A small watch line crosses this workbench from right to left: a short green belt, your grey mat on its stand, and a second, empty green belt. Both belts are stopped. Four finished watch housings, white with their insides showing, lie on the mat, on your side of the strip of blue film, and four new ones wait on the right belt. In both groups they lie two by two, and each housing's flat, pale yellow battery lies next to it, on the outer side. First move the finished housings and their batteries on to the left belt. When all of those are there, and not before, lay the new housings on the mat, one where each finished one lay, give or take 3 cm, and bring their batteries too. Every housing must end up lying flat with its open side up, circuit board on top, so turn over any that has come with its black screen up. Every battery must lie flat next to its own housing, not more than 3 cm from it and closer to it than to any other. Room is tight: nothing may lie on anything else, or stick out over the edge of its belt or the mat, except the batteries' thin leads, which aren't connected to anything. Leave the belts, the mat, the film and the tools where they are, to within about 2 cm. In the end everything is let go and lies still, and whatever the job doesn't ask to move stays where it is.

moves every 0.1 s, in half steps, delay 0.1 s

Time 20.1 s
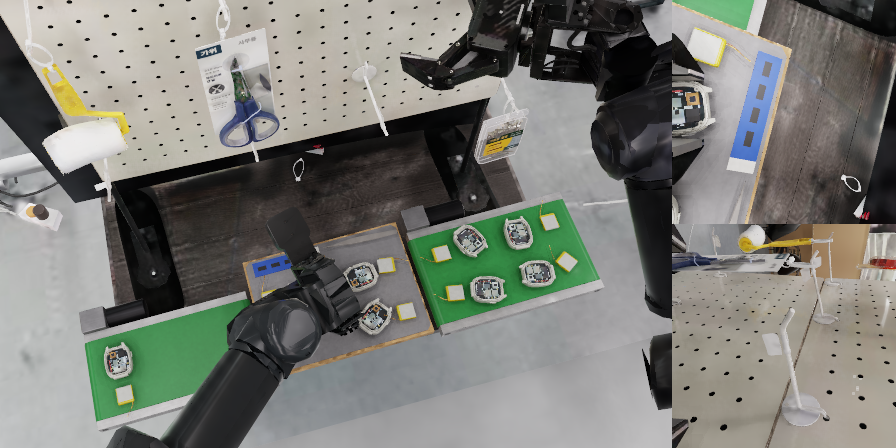C565 R514652381406514531529487595106e592682294 L486771346478590537586500551044e455698256

L500478500500500500480e481488507
L492458498500500500480e467484506
L482444499501502502480
L453462489500506500490
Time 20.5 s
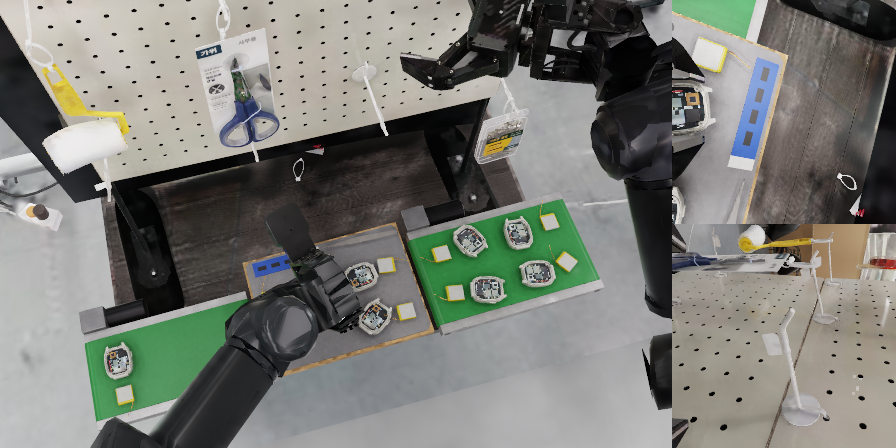C565 R514652381406514531529487595106e592682294 L485765345478591536586500551041e450696256

L425484478500510500490
L387498467500512500490
L377502458500514500490
L365500457499512502490
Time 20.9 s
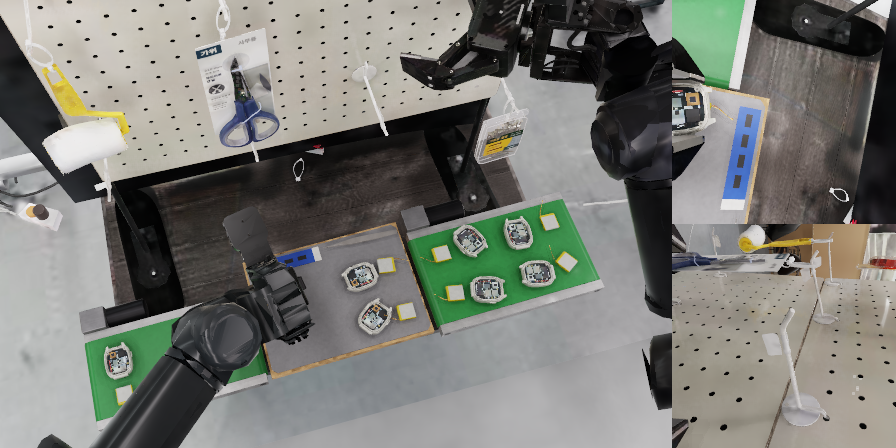C565 R514652381406514531529487595106e592682294 L469761340482590539590499543041e435694250

L370500454500514500490
L369502456500514500490
L367504455499514502490
L386522463499510502490
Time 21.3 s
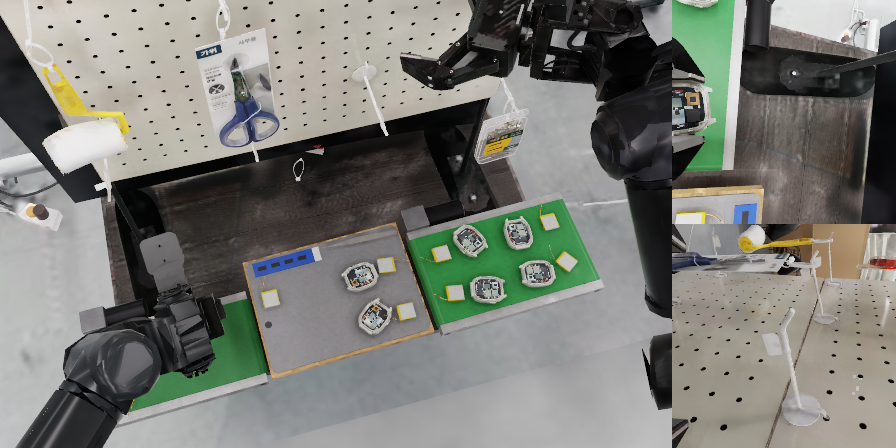C565 R514652381406514531529487595106e592682294 L443762331487590541594499533041e418689238

L407538470499508502490
L448556478498506501490e498512483
L473566484e516524496
L498550491
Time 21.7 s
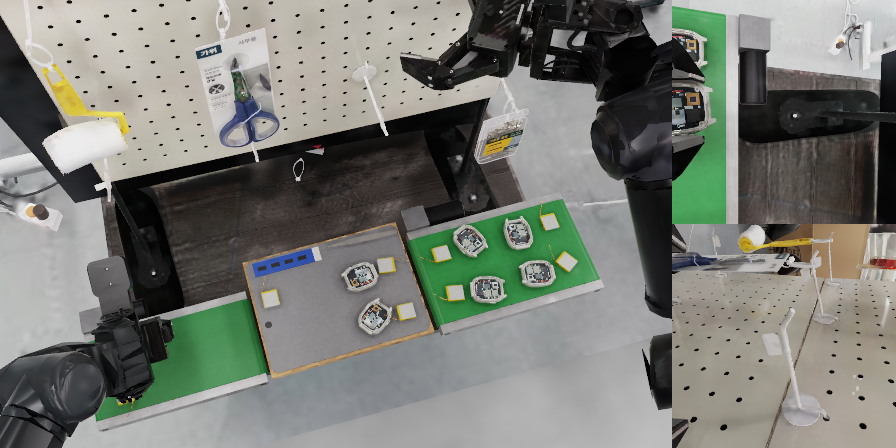C565 R514652381406514531529487595106e592682294 L427771327488590542596500527041e412687233

L500530494
L500512500
L501506498
hold
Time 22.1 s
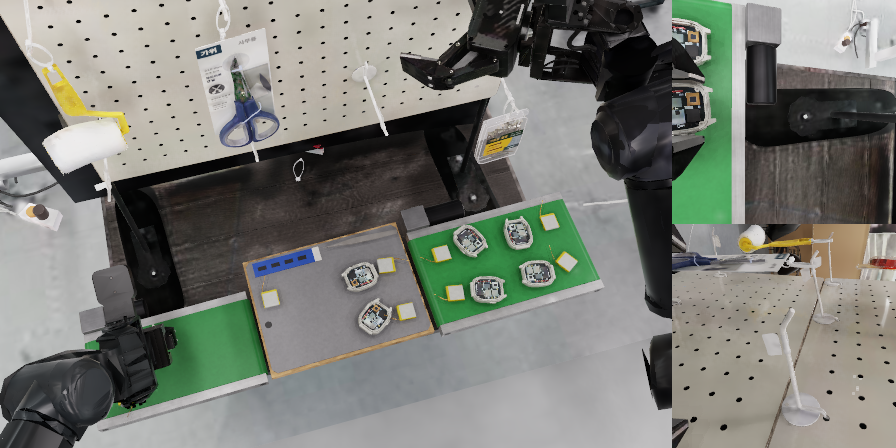C565 R514652381406514531529487595106e592682294 L427775326488590541596500528041e414689233

hold
R503504488500500500460 L501508498
R507508475500500500460 L501516496
R515534444499498496460 L502526494
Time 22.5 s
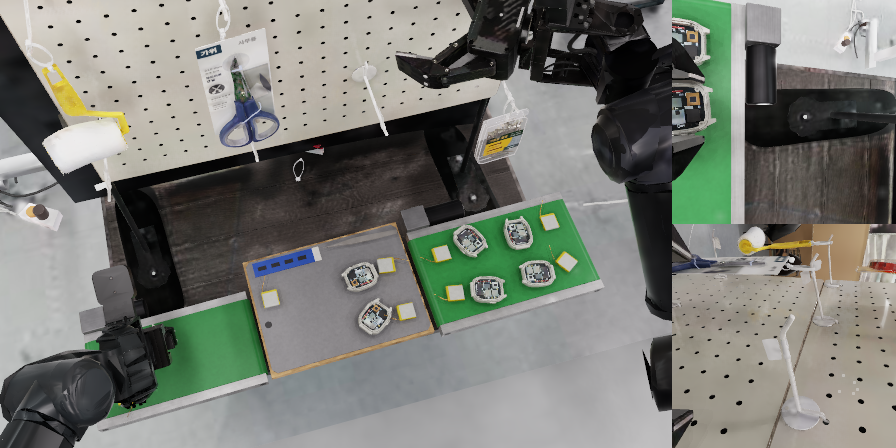C565 R514652379406513531529487595088e594684293 L427776327488590541596500528041e414690233

R523556417500496492479 L501534496
R518606410498490479491 L501532496
R510646411495484465500 L501524496
R494664438493478457500 L501514498
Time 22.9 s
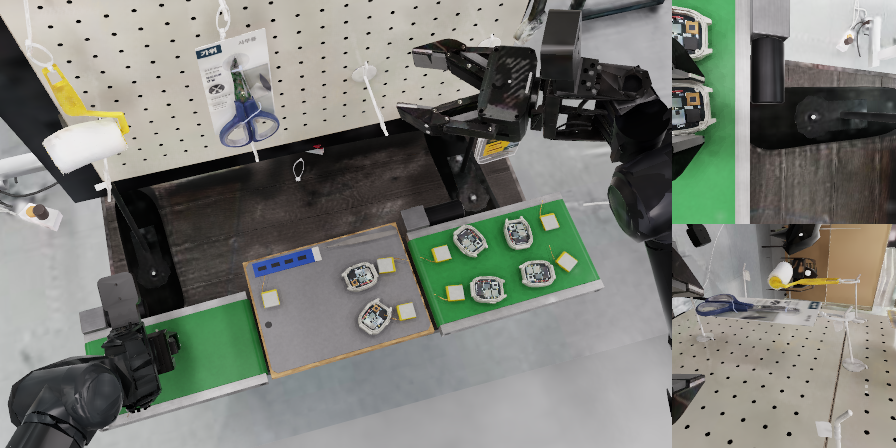C565 R517666363406523526523485596057e602691285 L427781326488590541596500528041e416691234

R483662464494474453500 L501510498
R481658480495476451500 L501506498500500500514
R479650484496476453500 L501502498498500499509
R478648484496474453500 L501490498498500499506
